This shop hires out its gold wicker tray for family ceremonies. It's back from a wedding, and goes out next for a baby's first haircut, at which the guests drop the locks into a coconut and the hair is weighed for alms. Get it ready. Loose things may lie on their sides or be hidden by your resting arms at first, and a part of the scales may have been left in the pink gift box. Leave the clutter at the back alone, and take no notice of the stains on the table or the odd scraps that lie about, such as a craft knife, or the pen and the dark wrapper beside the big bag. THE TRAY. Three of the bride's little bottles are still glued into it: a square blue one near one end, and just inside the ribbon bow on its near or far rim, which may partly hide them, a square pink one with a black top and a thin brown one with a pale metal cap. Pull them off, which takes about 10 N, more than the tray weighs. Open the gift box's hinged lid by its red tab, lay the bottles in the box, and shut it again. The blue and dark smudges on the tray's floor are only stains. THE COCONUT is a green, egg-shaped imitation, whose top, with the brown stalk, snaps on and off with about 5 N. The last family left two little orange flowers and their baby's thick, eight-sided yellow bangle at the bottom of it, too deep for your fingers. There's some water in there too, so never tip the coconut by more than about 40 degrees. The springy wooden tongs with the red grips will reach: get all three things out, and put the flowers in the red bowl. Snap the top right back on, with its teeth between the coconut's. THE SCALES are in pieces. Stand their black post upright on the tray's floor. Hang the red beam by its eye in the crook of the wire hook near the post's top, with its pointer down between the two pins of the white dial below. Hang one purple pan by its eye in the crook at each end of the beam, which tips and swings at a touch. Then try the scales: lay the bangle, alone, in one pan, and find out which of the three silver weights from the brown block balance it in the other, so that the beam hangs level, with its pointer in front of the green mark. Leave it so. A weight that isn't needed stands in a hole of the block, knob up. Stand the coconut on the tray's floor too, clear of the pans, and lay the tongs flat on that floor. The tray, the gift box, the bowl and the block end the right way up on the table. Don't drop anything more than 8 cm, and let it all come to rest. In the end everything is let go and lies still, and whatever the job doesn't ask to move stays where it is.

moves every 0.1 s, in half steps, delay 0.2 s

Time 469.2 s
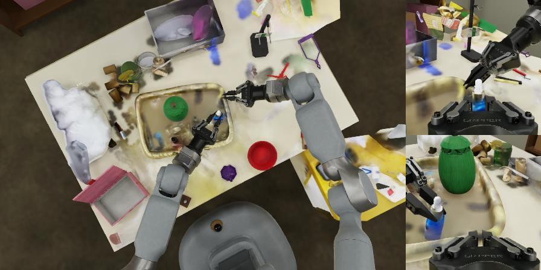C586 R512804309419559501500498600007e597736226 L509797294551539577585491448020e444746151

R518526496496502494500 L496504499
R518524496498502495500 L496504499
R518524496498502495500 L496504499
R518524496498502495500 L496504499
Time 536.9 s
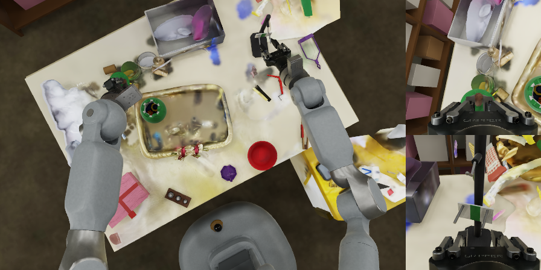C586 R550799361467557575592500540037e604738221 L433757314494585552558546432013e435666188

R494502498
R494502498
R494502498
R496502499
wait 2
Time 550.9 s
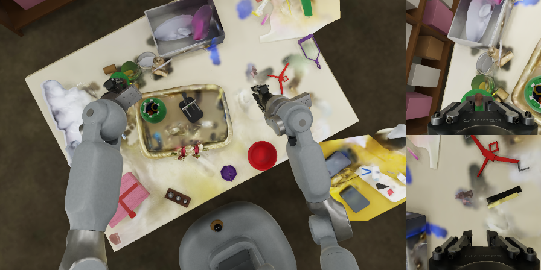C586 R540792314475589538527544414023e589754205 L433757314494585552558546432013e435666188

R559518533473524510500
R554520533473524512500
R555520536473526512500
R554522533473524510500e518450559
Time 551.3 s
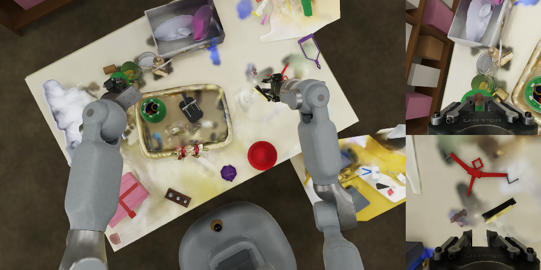C586 R549795320473593525507528404023e591747215 L433757314494585552558546432013e435666188

R547520529478520509500e524450553
R547520524482516504500
R530518517486512504500
R523512514488510504500
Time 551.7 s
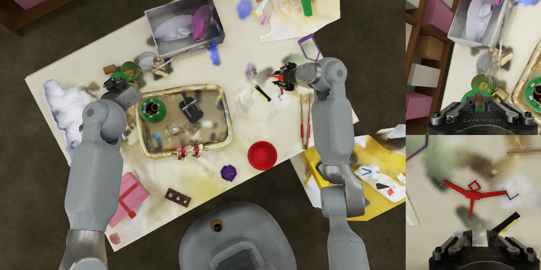C586 R559799326469594514492512401023e592739225 L433757314494585552558546432013e435666188

R520510511490508503500e512470525
R516506510493506502500e516472520
R519508506494504500500
R513504506496504501500
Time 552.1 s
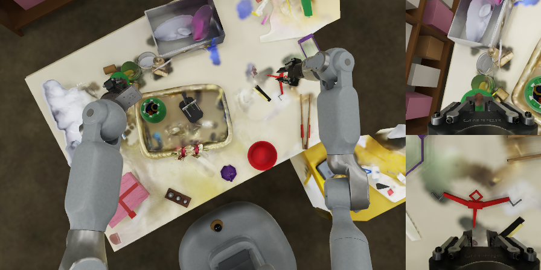C586 R562802328468594510486505401023e592733230 L433757314494585552558546432013e435666188

R512504508496504501500
R512504508495504502500
R512504508495506502500e509476516
R509502505e514482509
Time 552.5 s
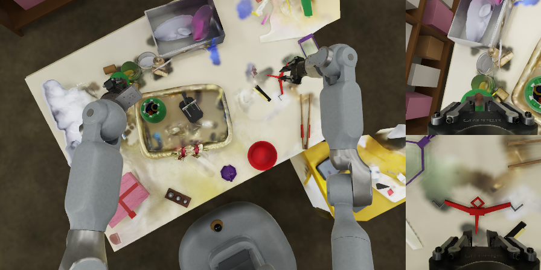C586 R564803329467594507484502401023e593730233 L433757314494585552558546432013e435666188

R510502501
hold
hold
hold
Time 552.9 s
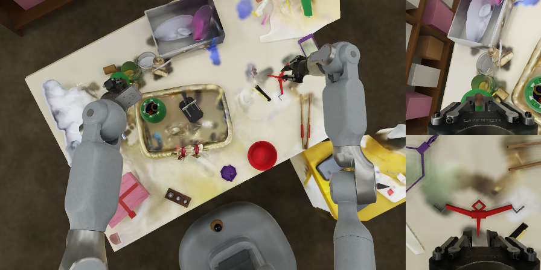C586 R565803330467594506482500402023e594727235 L433757314494585552558546432013e435666188

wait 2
R497516501
R493530502
R489536496
R491526497
R494520498
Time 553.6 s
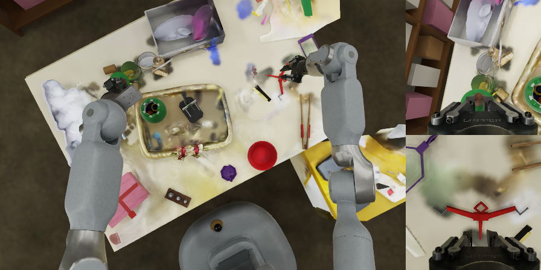C586 R564807330466594507481500402023e593727235 L433757314494585552558546432013e435666188

R494516500
R492516499
R494514500
R494512498
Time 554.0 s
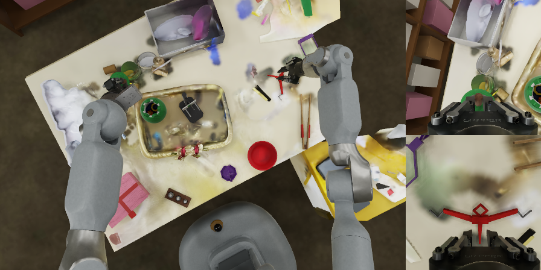C586 R564810331466594507481500402023e591727236 L433757314494585552558546432013e435666188

R494512498
R494512500e502492505
R496508499e504492506
R507506498499498496478
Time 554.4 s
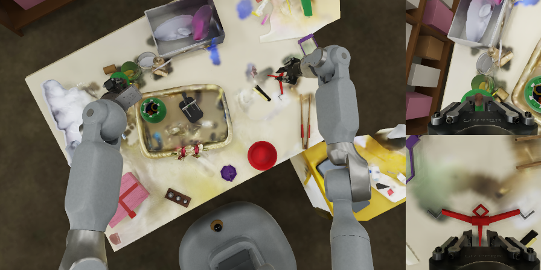C586 R561813331465594507481500402023e590726236 L433757314494585552558546432013e435666188

R503502499501498498478
R498500499500498500487
R498500499500500500495
R498500499500500500495
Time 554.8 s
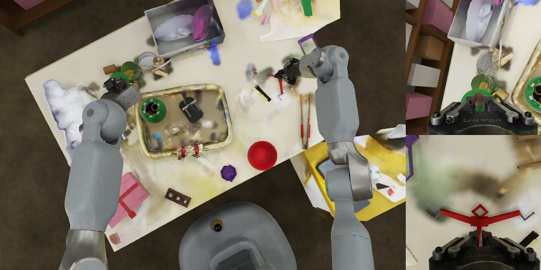C586 R562813331467594506482500402006e591726237 L433757314494585552558546432013e435666188

R498500499500500500495
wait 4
R491482490505492498495
R485462482513486494495
R476456477522480491495
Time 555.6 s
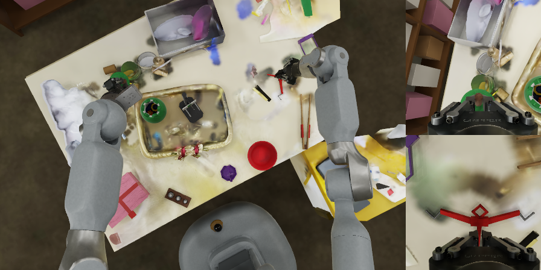C586 R562813329468594506483501401006e593728234 L433757314494585552558546432013e435666188

R469460473525476488495
R465468467526472486495
R467468466526472486495e558518454
R467468466526474486495e562508460
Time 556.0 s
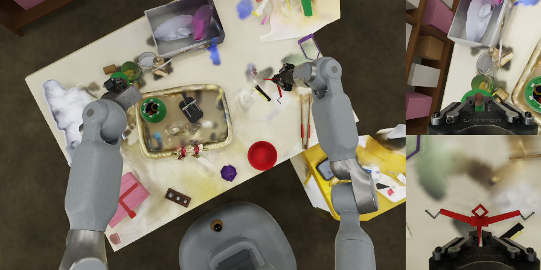C586 R556805324474595517500518402006e601736224 L433757314494585552558546432013e435666188

R470470464527472484495
R464472462527472484495
R466472463526472486495
R464472464526472486495
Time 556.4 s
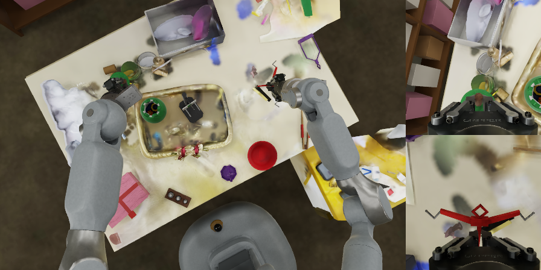C586 R551800318479593529518533407006e610738217 L433757314494585552558546432013e435666188

R465474465526474486495
R462476464524474485495e536486487
R464476464524474485495e535482491
R465476467525474483495
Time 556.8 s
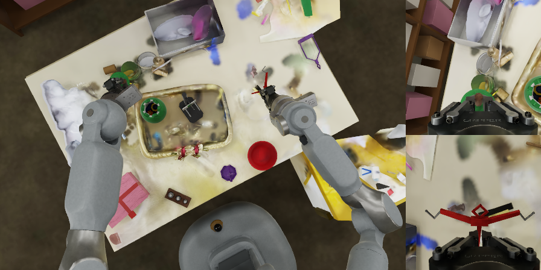C586 R543794311482588544540547422006e617739211 L433757314494585552558546432013e435666188

R462478464524474485495
R459478465524472485495
R463480466524474485495
R461482466524474485495
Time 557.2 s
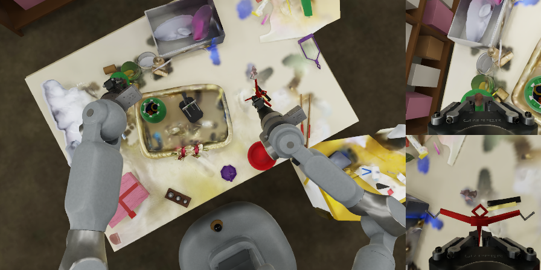C586 R537789305483581557559554440006e622736209 L433757314494585552558546432013e435666188

R461482466524474485495
R461484466522474484495
R461484466522474484495
R460486467524474485495e505504491
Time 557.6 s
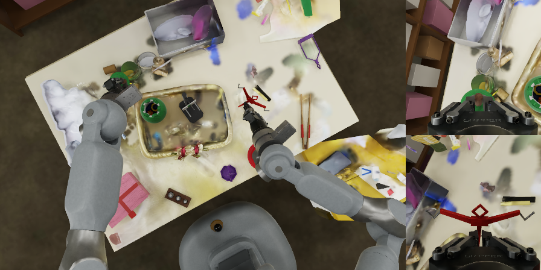C586 R530785300481572566572556460006e625735208 L433757314494585552558546432013e435666188

R460488469522474484495e503506491
R458490467520474484495
R459486471522474484495
R458488473524474485495
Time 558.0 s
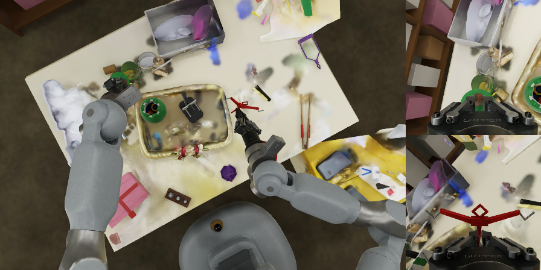C586 R522781294475561575585551487006e626735207 L433757314494585552558546432013e435666188

R460490476524474485495
R460494476522474484495
R460492480523476482495
R458492481523476482495e491506501
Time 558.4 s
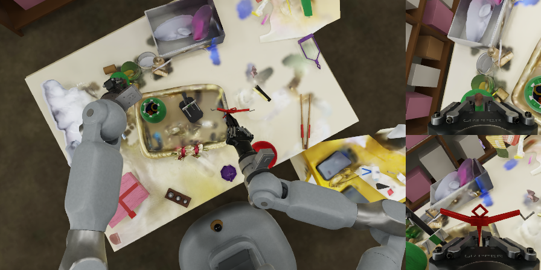C586 R514779290468551580590542509006e626734208 L433757314494585552558546432013e435666188

R455494483520474484495e492506499
R458500486520476484495
R460500488521476482495
R458500492520476484495
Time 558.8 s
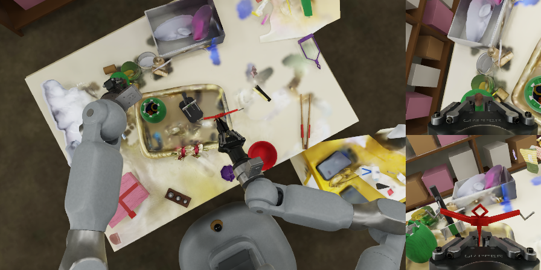C586 R505776286458541581591525534006e625735209 L433757314494585552558546432013e435666188

R464498500518480485495
R474502502513486487495
R477500505510488491495
R481502506507490492495
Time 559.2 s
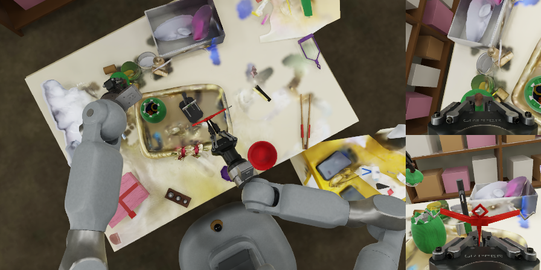C586 R497776285450535579586511549006e623734212 L433757314494585552558546432013e435666188

R485500507506492494495
R485500506506492496495
R488500504504494495495
R490500505504494495495
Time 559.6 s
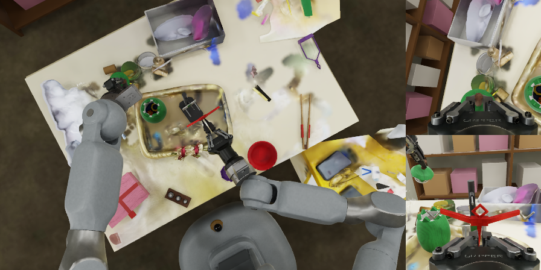C586 R493776286446534577583505556006e622734214 L433757314494585552558546432013e435666188

R488500504506494496495
R492502506504496495495
R495502502
hold
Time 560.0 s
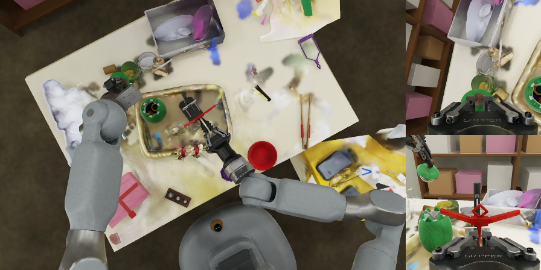C586 R491776287445534576581500559006e621733215 L433757314494585552558546432013e435666188

hold
hold
R493504508
R489504515503502499495
R487504519
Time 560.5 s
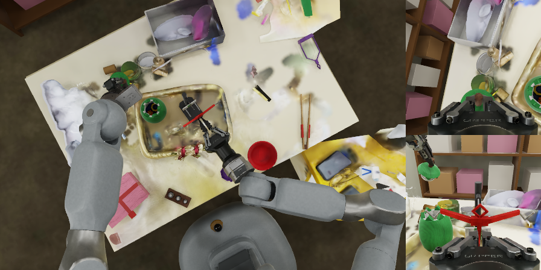C586 R491776288445534576581500559006e620734215 L433757314494585552558546432013e435666188

R485506518
R490504518503502499495
R490504516
R492508512
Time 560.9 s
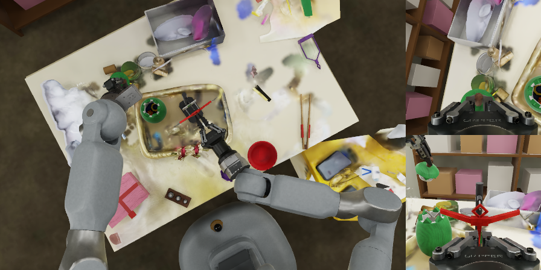C586 R488777291446533577581499558006e617735216 L433757314494585552558546432013e435666188

R494508513
R497504509
R496502507
R493504508
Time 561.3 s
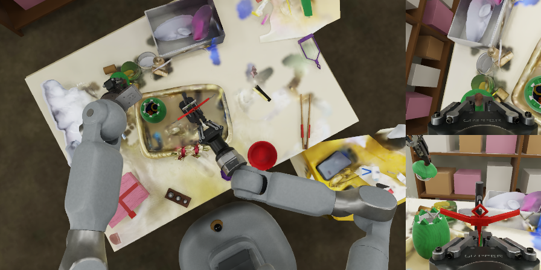C586 R487778293446533578582498558006e614736217 L433757314494585552558546432013e435666188

R493504508
R498506506
R499510504
R499508502500500500514
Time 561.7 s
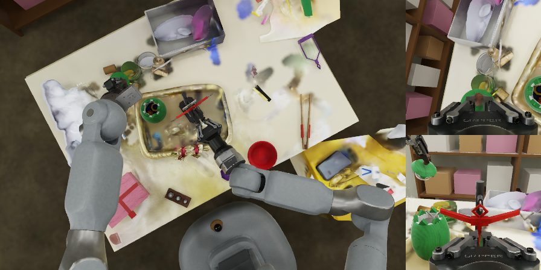C586 R486779295446533578582498558006e613737217 L433757314494585552558546432013e435666188

R500504500500500500513
R500500500500500500510
hold
hold
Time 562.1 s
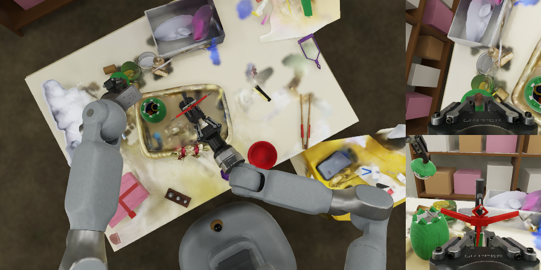C586 R485780295446533578582498558016e613737217 L433757314494585552558546432013e435666188

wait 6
R512494483
R524486466
R526494462500484500500
R521502469500472500500
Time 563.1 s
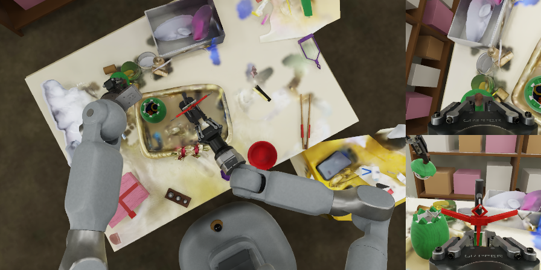C586 R488779292447533578582498557017e616734217 L433757314494585552558546432013e435666188

R544510477503468499511
R550508466502466501511
R564512462501468498507e575438479
R562508456501468498500e565440478
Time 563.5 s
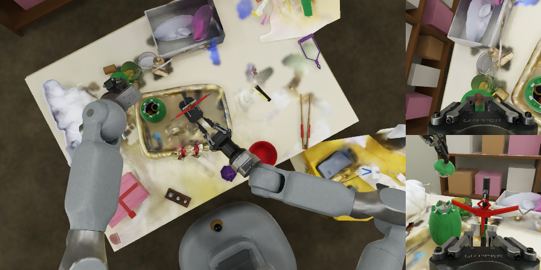C586 R494779285429532563566499575026e628725215 L433757314494585552558546432013e435666188

R545504473503480499500
R544504475502480501500
R548504459499472502500
R553512474501482498500
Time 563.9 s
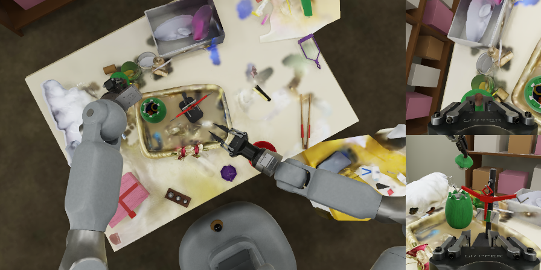C586 R502779276417530547549499587027e639714212 L433757314494585552558546432013e435666188

R546510469501480498500
R548508451500472500500
R548510472500480500500
R543514466498478499500
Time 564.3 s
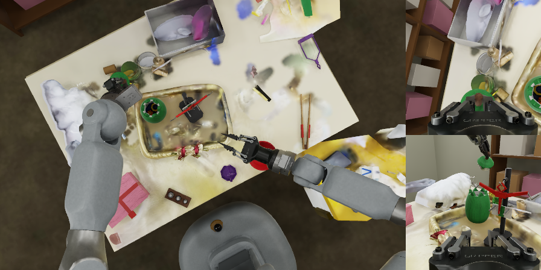C586 R512780268410530531532499595027e644707211 L433757314494585552558546432013e435666188

R544510452499472502500
R539512471501482498500
R536514468501478498500
R534508450499470502500e503504491
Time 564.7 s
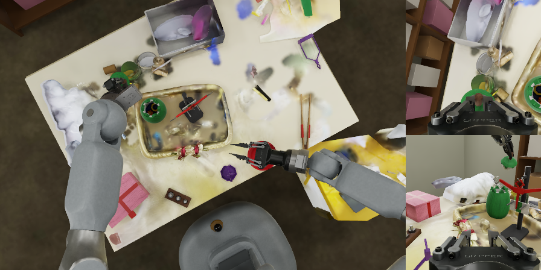C586 R519782261406529516517499599027e647702210 L433757314494585552558546432013e435666188

R529510476500482500500e503506491
R520506479501484503500
R515504469501478503500
R517508476500482500500
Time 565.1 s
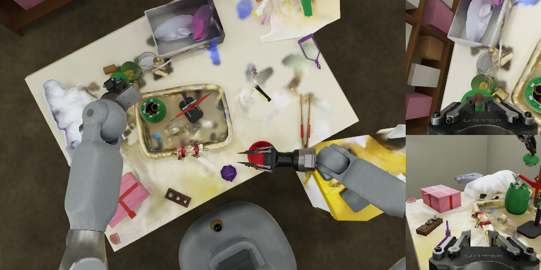C586 R524783251404528498498500600027e647702209 L433757314494585552558546432013e435666188

R509504486500488500500
R505506485499490502500
R503504484501488503500
R503506484500490500500
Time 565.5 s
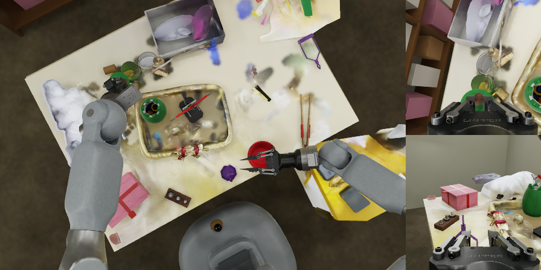C586 R526784247405527488487500599027e646704210 L433757314494585552558546432013e435666188

R503504491500492500500e496518492
R502504488499492502500e497522490
R503502492501494503500
R503504492502492501500
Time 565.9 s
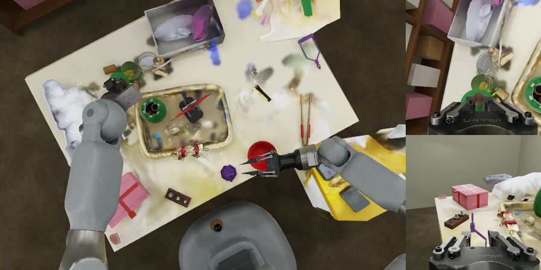C586 R527785244405527481480500598027e645706209 L433757314494585552558546432013e435666188

R503502492500494500500
hold
hold
hold
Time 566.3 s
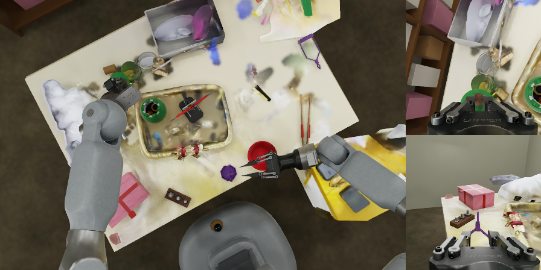C586 R527786242406526477476500597027e644709209 L433757314494585552558546432013e435666188

hold
R484504497
R473508493500498500500
R470508488
R480506491
R484506492
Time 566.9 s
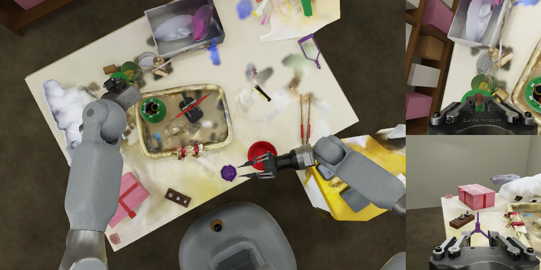C586 R524787241406526476476500597027e643711209 L433757314494585552558546432013e435666188

R483504494e494520492
R485504495e494520492
R487500495
R489502496
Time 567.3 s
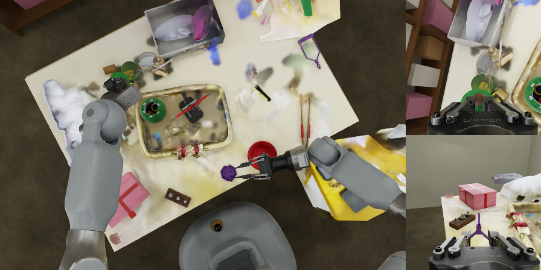C586 R520788240406526476475500597027e642713209 L433757314494585552558546432013e435666188

R487502495
R487502495
R492500497501500503473
R496500499500500500473
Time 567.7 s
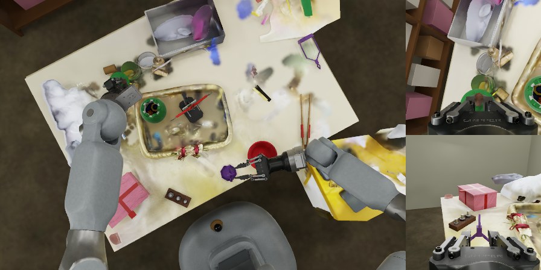C586 R518789240406526476475500597027e641715209 L433757314494585552558546432013e435666188

R500502500500500500483
R500502500500500500493
R501502498500500500493
R501502498500500500493
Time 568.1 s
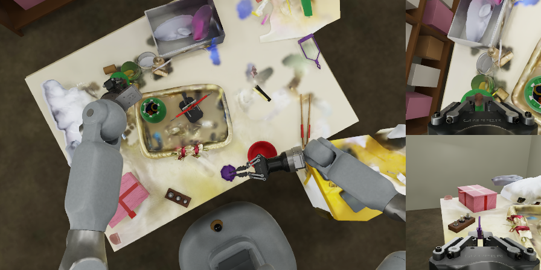C586 R518788240406525476475499597008e642715209 L433757314494585552558546432013e435666188

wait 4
R488476504500506500493
R476450509500512500493
R454434516499522504493
R437436523498530506493
R435442518498532506493
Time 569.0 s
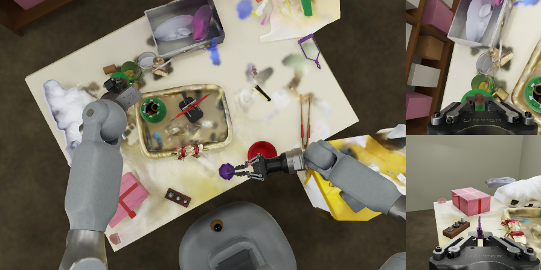C586 R513782243404525487486500599008e643712208 L433757314494585552558546432013e435666188

R436442520498532506493
R440448522496532505492
R440452522496532505492e493532483
R461468508499518504493e494528485
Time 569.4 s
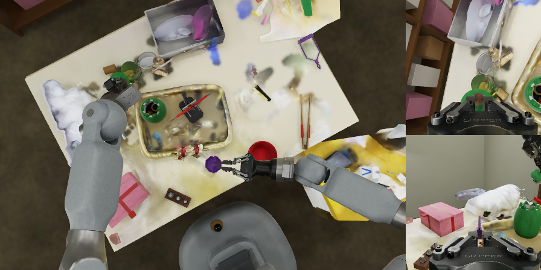C586 R501772250403523512512501599008e645712206 L433757314494585552558546432013e435666188

R462470512499518504493
R454474535499530502492
R439466530499532504492
R441470531499532504492
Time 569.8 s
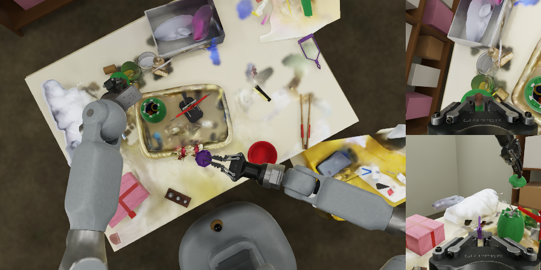C586 R493768255407523530532503595008e641720204 L433757314494585552558546432013e435666188

R443478536499534502492
R443488538497534501492
R440496539499532502492e412592479
R443506544500530500492e403588475
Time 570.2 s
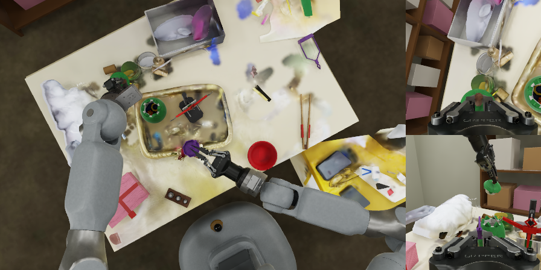C586 R484765263417523551553503585008e632732202 L433757314494585552558546432013e435666188

R462508531498520499492
R466512531500518500492
R468520538501520498492
R462524529499516497492
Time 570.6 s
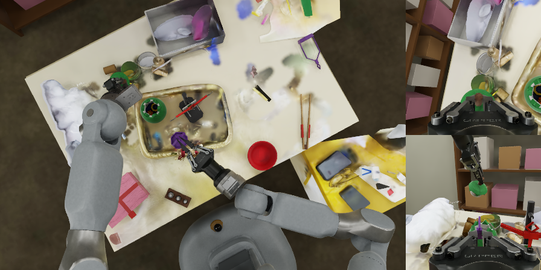C586 R474766272430523567569502572008e614748199 L433757314494585552558546432013e435666188

R472516526501514498492
R476516519501510498492
R480516514501506498492
R487512514501506498492
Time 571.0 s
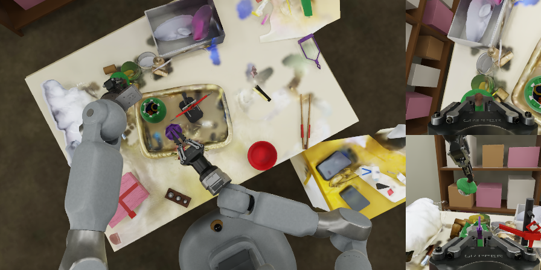C586 R468771277437525574577502564008e603753198 L433757314494585552558546432013e435666188

R488508511
R489506507501504498492
R491506508e479508493
R489504507500502500492
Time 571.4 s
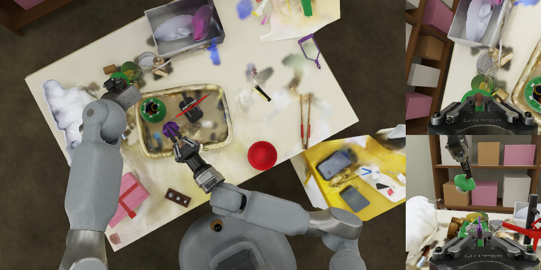C586 R466773279441525576579500561008e598755198 L433757314494585552558546432013e435666188

R494506511500504500492
R494506511
R496500507
R497498503
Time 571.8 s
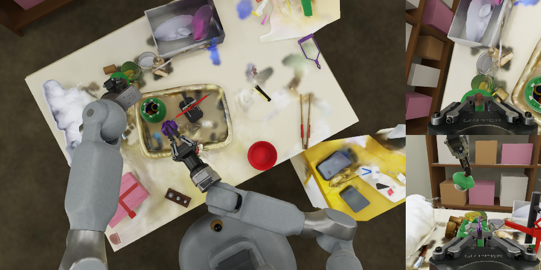C586 R464775280442526577580500560008e595756197 L433757314494585552558546432013e435666188

R497496501
R497496501
R497496501
R497496501
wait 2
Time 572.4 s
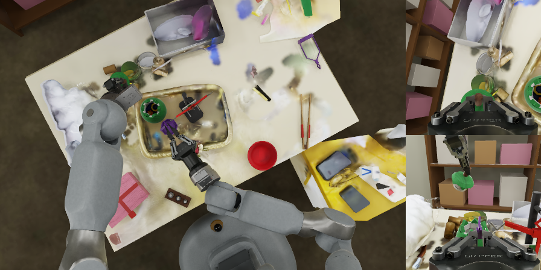C586 R464775281442525577580500560008e595756197 L433757314494585552558546432013e435666188

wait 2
R509498505500502500492
R520498511498504499492
R523500514
R520502515
R517508512
R516512510
